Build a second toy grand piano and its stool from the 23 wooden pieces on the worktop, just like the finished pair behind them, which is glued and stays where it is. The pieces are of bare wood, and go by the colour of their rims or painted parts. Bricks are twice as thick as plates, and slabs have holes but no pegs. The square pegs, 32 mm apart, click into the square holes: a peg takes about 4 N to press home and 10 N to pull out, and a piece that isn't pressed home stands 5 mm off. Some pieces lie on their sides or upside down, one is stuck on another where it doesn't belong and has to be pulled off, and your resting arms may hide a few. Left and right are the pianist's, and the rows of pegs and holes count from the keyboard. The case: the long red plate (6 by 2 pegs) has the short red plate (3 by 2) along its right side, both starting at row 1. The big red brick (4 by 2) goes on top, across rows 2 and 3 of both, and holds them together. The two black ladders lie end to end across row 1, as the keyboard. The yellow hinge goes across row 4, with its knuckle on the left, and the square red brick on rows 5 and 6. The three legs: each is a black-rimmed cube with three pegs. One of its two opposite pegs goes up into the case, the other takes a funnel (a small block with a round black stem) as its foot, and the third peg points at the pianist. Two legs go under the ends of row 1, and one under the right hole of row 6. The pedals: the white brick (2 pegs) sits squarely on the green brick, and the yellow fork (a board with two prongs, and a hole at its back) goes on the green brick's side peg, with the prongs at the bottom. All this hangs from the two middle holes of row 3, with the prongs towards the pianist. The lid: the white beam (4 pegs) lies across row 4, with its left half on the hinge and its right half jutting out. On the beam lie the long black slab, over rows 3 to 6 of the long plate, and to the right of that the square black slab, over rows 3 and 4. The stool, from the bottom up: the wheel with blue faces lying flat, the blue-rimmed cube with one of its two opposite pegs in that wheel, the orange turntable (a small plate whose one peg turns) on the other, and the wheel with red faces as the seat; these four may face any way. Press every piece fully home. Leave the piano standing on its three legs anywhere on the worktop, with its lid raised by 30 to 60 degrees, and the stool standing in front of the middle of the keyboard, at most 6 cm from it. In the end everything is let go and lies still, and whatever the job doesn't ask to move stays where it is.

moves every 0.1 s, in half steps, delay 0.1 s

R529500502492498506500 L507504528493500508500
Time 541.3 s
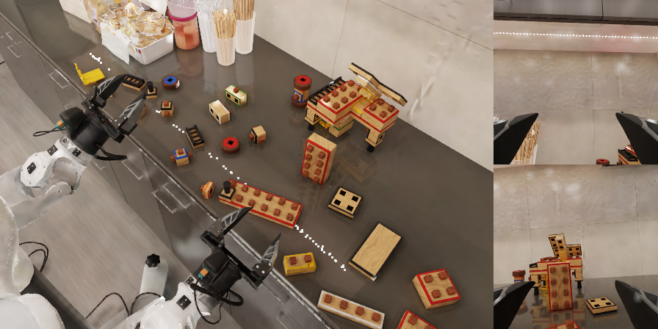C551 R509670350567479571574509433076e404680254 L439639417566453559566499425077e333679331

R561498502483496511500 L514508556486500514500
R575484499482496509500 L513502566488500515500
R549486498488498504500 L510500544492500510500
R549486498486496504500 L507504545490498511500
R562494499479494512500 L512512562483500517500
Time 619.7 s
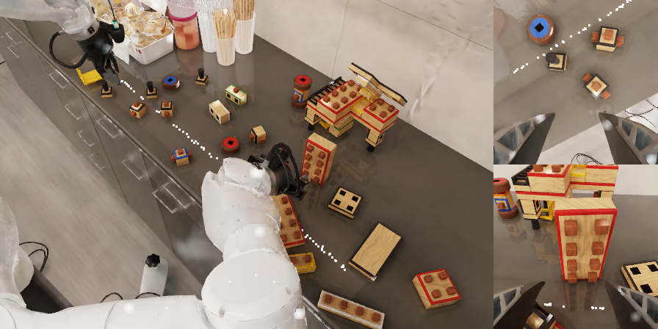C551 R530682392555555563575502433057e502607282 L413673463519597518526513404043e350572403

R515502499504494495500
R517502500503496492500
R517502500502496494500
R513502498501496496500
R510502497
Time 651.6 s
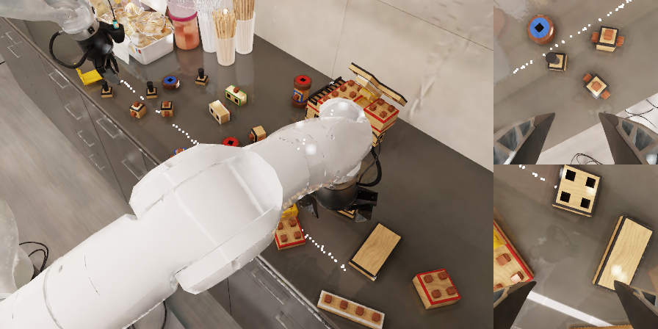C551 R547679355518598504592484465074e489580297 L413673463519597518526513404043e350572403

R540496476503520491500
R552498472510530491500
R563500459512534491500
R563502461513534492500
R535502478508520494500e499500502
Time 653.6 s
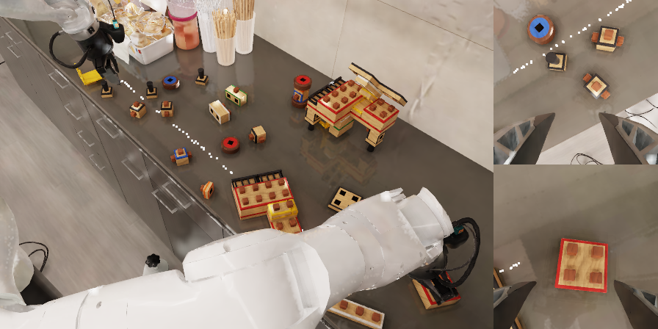C551 R590687328547588509528495404074e499594283 L413673463519597518526513404043e350572403

R511506500505506498500
R512506496505506498500
R512506496505506498500e507520486
R511508493504508499500e509524482
R507506498504506499500
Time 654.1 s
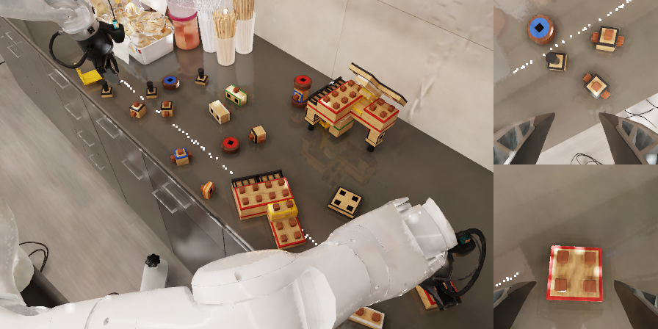C551 R593688326549587510522498402074e501598280 L413673463519597518526513404043e350572403

R503502503
hold
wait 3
R508518501
R512534502
R509538503
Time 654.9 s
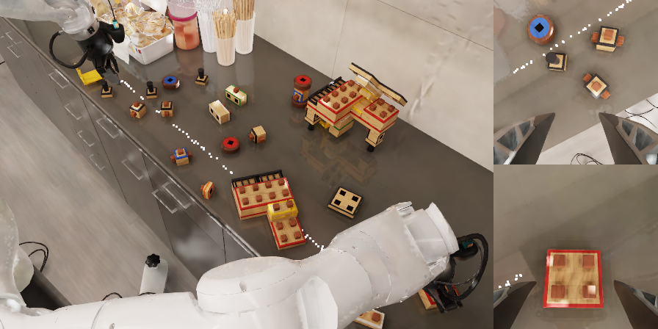C551 R595691326549586510520500402074e501602280 L413673463519597518526513404043e350572403

R509524503
R509518503e504530501
R507518505e504528499
R503518503
R503514503
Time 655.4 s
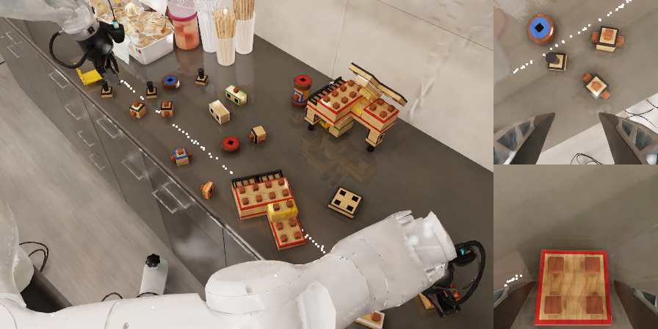C551 R597697326550586510520500402074e502609282 L413673463519597518526513404043e350572403

R504514506
R503514503
R503512503
R501506504502498501460
R498502506502498501460
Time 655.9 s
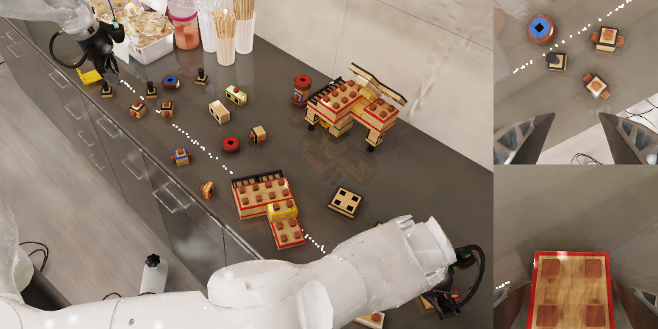C551 R599700327550586510520500402068e502612284 L413673463519597518526513404043e350572403

R499500502499500502460
R499500502499500502460
R499500502500500500460
hold
hold
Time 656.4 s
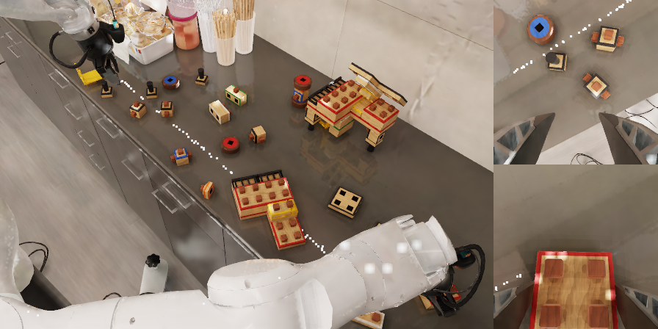C551 R599700327549586510520500402063e502612285 L413673463519597518526513404043e350572403

hold
hold
R497478501500498500490
R497458501499496502490
R480452510496482505490
R460458518491468507490
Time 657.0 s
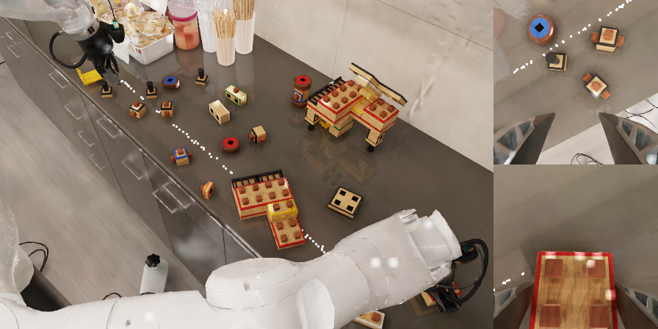C551 R597696328547587511524500403063e502609283 L413673463519597518526513404043e350572403

R445474525493464508490
R439484527495464507490e497468467
R434492525495464509490e496476469
R433490534497464509490
R435488534497462508490
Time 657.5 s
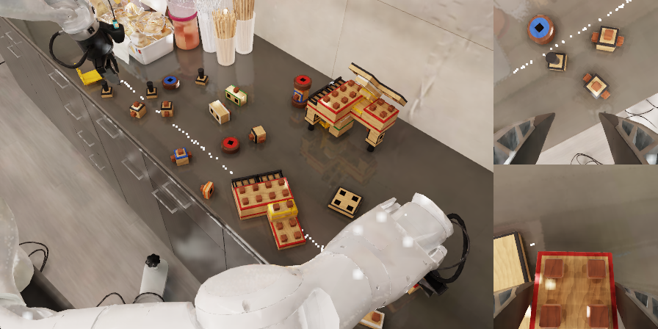C551 R582691334535592519555497416063e501599276 L413673463519597518526513404043e350572403

R437490529498462506490
R436492526499464504490
R435492528501464504490
R434492530501462504490
R437492529501462503490
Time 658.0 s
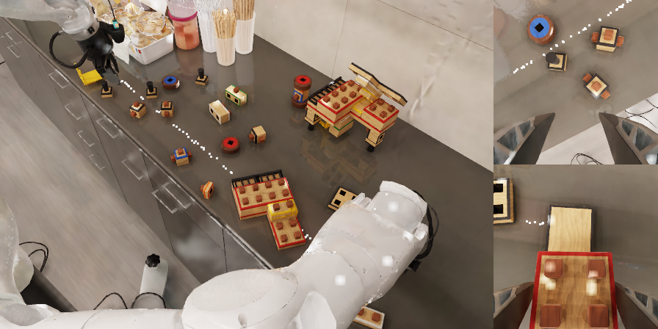C551 R565688342522593528580499440063e500594272 L413673463519597518526513404043e350572403

R437492529503462503490
R438492527503464503490
R438492527506464502490
R435492528506462500490
R436492526506462500490
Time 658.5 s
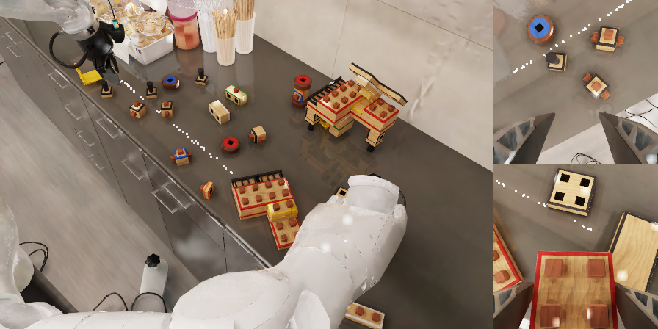C551 R548686350509593536596502472063e498590270 L413673463519597518526513404043e350572403

R435492528508462501490
R435494528509464499490
R436494526509464499490e501506485
R461496516506478500490e502508488
R466500518506484500490
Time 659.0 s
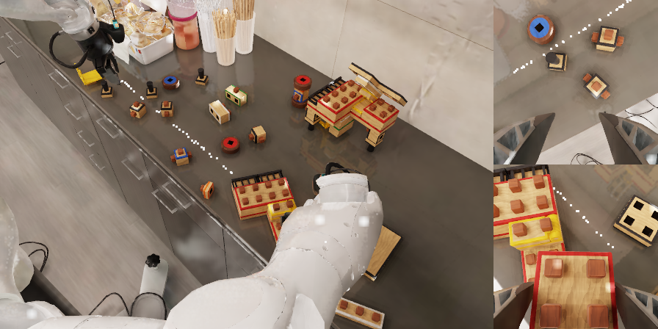C551 R532685356497590543600502504063e497589268 L413673463519597518526513404043e350572403

R460502518507478498490
R458502517506478500490
R475502510504486499490
R487512506504492499490
R490520505502494501490
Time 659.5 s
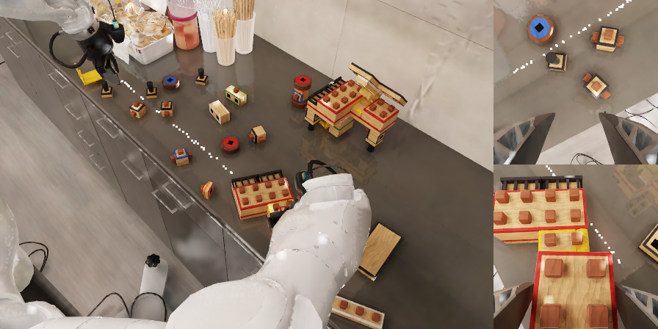C551 R525685360491588547598500519063e498590268 L413673463519597518526513404043e350572403

R491522501502494501490
R494516504
R497514503503496499490
R497512503
R497514503500496500490
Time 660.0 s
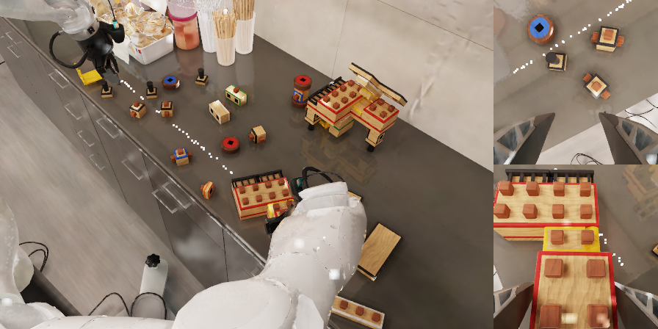C551 R523690360489587548597500523063e499592269 L413673463519597518526513404043e350572403

R497512503
R499506504e504512495
Re503510492
hold
hold
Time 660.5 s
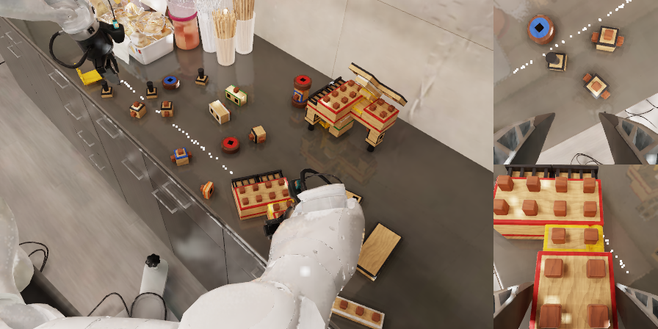C551 R523692361488587548597500524063e499594269 L413673463519597518526513404043e350572403

hold
R499504502503500499490
R499506504
R495504502
hold
hold
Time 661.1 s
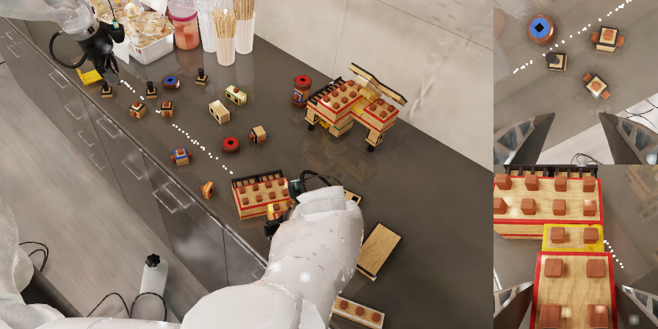C551 R523692361489587548597499524063e500594269 L413673463519597518526513404043e350572403

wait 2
R499500502
hold
R499502502
R499504502
R500508500
R500508500
R502510501
R501510503
R501512498
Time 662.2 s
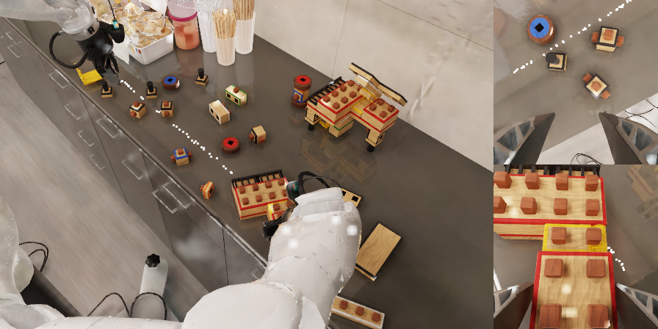C551 R522694362488587549597499524063e500595269 L413673463519597518526513404043e350572403

R500514494497500501490
R501514492
R500516489496500501490
R498518487
R499522485
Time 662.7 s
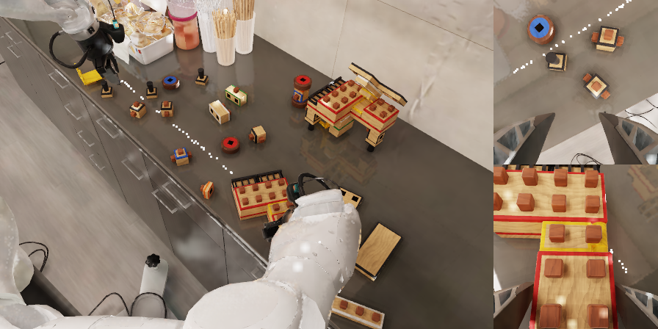C551 R522695362488587549597499524063e500596270 L413673463519597518526513404043e350572403

R499524485493500502490
R498526482493500502490
R498528480493500502490
R497532478493500502490
R497530480494502500490
R498528480492502499490
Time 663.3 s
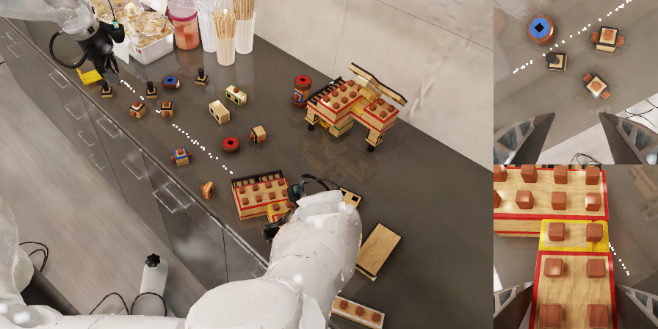C551 R522697362488587548597500525063e500596271 L413673463519597518526513404043e350572403

R497524480493500502490
R497524480493500502490
R498514487496500501490
R500506494498500499490
R501500498500500500490
R501496503502500501490
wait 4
R502498501500500500514
